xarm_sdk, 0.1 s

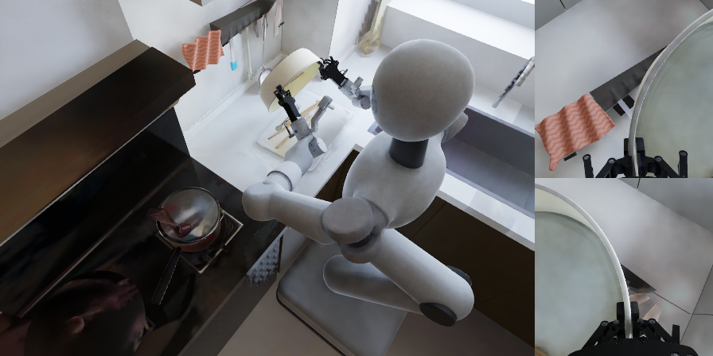R 488 -400 271, 73 30 62, -11 -84 53, 6. L 508 -166 283, 84 -32 44, 0 -81 -58, 4. Camera -33 571 1105, 34 -42 -84, -77 -63 0
right.set_servo_cartesian([488.1, -400.0, 270.6, 41.0, -35.4, 146.1])
right.set_gripper_position(74)
left.set_servo_cartesian([508.2, -166.5, 282.7, -53.0, -43.3, -137.9])
left.set_gripper_position(49)

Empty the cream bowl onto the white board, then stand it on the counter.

right.set_servo_cartesian([478.9, -402.0, 289.1, 37.1, -31.2, 147.6])
right.set_gripper_position(0)
left.set_servo_cartesian([498.5, -166.2, 298.2, -48.4, -40.1, -140.5])
left.set_gripper_position(0)
